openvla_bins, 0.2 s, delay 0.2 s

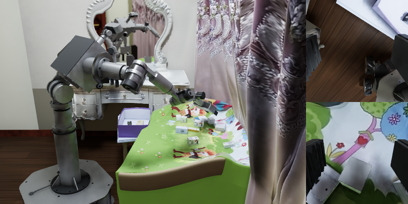R 438 75 1999, 59 39 71, 67 25 -70, 66. L -323 -148 2269, -1 94 34, 60 27 -75, 72. Camera 852, 0 -94 -34

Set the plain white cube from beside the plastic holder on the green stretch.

127 135 132 128 130 128 215 128 128 128 128 128 128 255
